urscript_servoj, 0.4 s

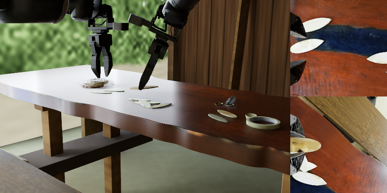R joints -69 -29 95 -83 -9 7 62, 398 -15 76, -23 34 -91, 78 62 4, 29. L joints -44 45 -61 -100 -24 58 -78, 448 255 78, 0 -5 -100, -99 -17 0, 43. Camera -432 -838 300, 70 68 -22, 70 -72 0
servoj([-1.2128, -0.5121, 1.6615, -1.4497, -0.1503, 0.1303, 1.0882]) # right
rq_move(174) # right
servoj([-0.7711, 0.7932, -1.0707, -1.7387, -0.4153, 1.0112, -1.3673]) # left
rq_move(137) # left

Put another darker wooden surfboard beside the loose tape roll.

servoj([-1.2048, -0.5323, 1.6560, -1.4608, -0.1667, 0.1447, 1.0708]) # right
rq_move(191) # right
servoj([-0.7740, 0.7951, -1.0729, -1.7382, -0.4161, 1.0121, -1.3692]) # left
rq_move(135) # left
